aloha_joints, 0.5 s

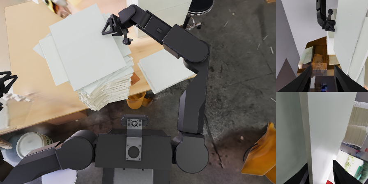R joints -104 4 104 -56 13 8 -60, 519 151 475, -23 81 -54, -30 47 83, 32. L joints 110 -110 -83 96 -5 -27 72, 256 481 565, 56 -83 0, 0 0 -100, 34. Camera 0 -14 1223, 30 1 -95, 3 -100 0
[1.926, -1.923, -1.450, 1.667, -0.091, -0.463, 1.264, 0.34, -1.822, 0.073, 1.807, -0.980, 0.232, 0.134, -1.046, 0.32]

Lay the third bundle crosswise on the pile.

[1.926, -1.923, -1.450, 1.667, -0.091, -0.463, 1.264, 0.35, -1.872, 0.097, 1.809, -0.881, 0.220, 0.165, -1.158, 0.32]
